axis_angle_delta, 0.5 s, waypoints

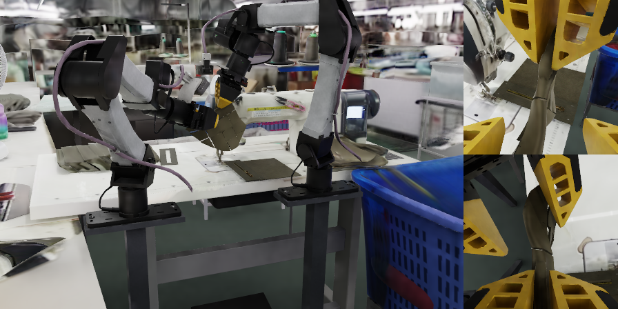R 205 -41 221, 4 44 -90, 100 -10 0, 9. L 195 0 182, 35 -88 -33, -93 -37 0, 55. Camera -964 352 418, 91 -33 -27, -34 -94 0

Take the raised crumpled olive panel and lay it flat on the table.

right rotation: 0.80 -0.24 -0.55 0.1; gripper: 0.0
left position: -0.2 -0.1 -1.7; rotation: 0.57 0.80 0.18 2.1; gripper: 5.5
